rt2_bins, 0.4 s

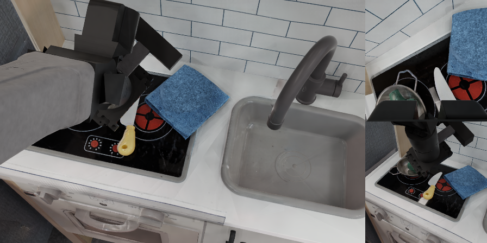R 391 32 38, 50 13 -86, -40 -85 -35, 3. Camera 103 -165 597, 47 10 -88, 21 -98 0

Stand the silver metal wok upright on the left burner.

0 128 128 128 128 128 128 255
